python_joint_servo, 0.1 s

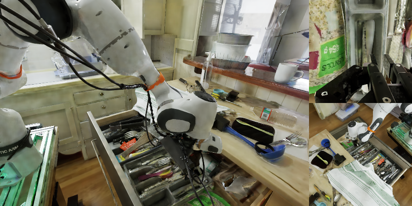R joints -29 41 2 -102 -1 141 -28, 577 -294 -102, -2 2 -100, -2 100 2, 19. Camera 273 -598 417, 40 80 -45, 90 -43 4
arm.servo_j([-0.505, 0.716, 0.035, -1.774, -0.018, 2.465, -0.494])
arm.gripper.move(0.019)

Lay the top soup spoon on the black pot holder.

arm.servo_j([-0.502, 0.776, 0.032, -1.714, -0.032, 2.500, -0.509])
